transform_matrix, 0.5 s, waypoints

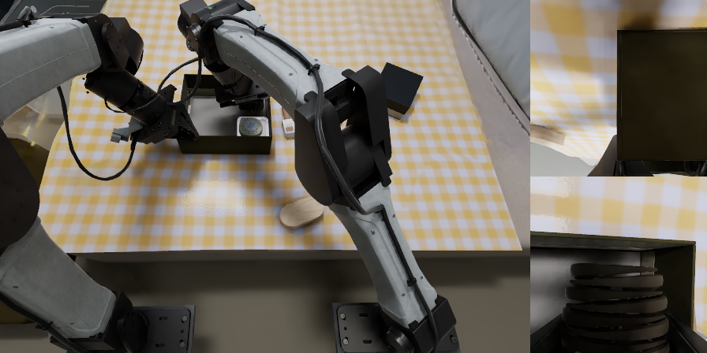R 466 25 61, 35 -21 -91, 5 -97 24, 60. L 347 138 84, -4 -53 -84, 100 2 -6, 2. Camera 48 0 551, 41 -1 -91, -2 -100 0
right matrix: 0.936 0.053 0.348 0.466 0.132 -0.969 -0.210 0.025 0.326 0.243 -0.914 0.061; gripper: 0.060
left matrix: -0.051 0.998 -0.042 0.347 0.845 0.021 -0.534 0.138 -0.532 -0.063 -0.844 0.084; gripper: 0.002

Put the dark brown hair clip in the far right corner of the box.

right matrix: 0.913 0.038 0.407 0.473 0.113 -0.981 -0.161 0.030 0.393 0.192 -0.899 0.062; gripper: 0.054
left matrix: -0.052 0.998 -0.041 0.347 0.845 0.022 -0.534 0.138 -0.532 -0.063 -0.844 0.084; gripper: 0.000
